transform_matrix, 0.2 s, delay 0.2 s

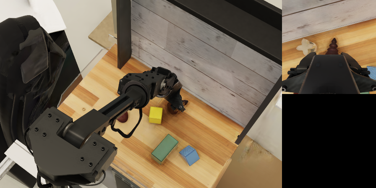R 345 4 73, 35 -9 -93, -27 -96 -1, 44. Camera 14 -150 853, 35 25 -90, 58 -82 0
matrix: 0.898 -0.269 0.348 0.345 -0.253 -0.963 -0.090 0.004 0.360 -0.007 -0.933 0.073; gripper: 0.044

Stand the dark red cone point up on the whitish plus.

matrix: 0.894 -0.282 0.348 0.344 -0.265 -0.960 -0.095 0.000 0.361 -0.008 -0.933 0.062; gripper: 0.045
